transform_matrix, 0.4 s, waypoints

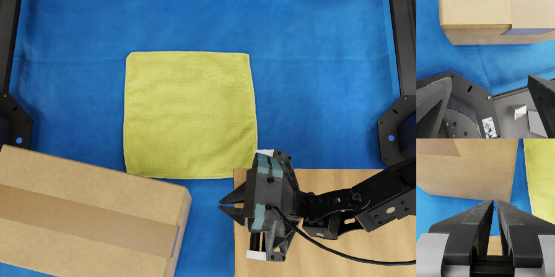R -145 -36 44, 7 75 -66, 99 -11 -2, 2. L -79 375 70, -23 -45 -86, -96 22 15, 67. Camera -179 -4 625, 23 0 -97, 1 -100 0
right matrix: 0.087 0.994 0.069 -0.145 0.654 -0.109 0.749 -0.036 0.752 -0.020 -0.659 0.044; gripper: 0.002
left matrix: -0.124 -0.964 -0.234 -0.079 -0.864 0.221 -0.453 0.375 0.489 0.146 -0.860 0.070; gripper: 0.067

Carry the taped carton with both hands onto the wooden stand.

right matrix: 0.119 0.983 0.142 -0.186 0.638 -0.185 0.747 -0.022 0.761 0.002 -0.649 0.032; gripper: 0.001
left matrix: -0.176 -0.973 -0.153 -0.105 -0.821 0.230 -0.523 0.379 0.544 0.034 -0.839 0.040
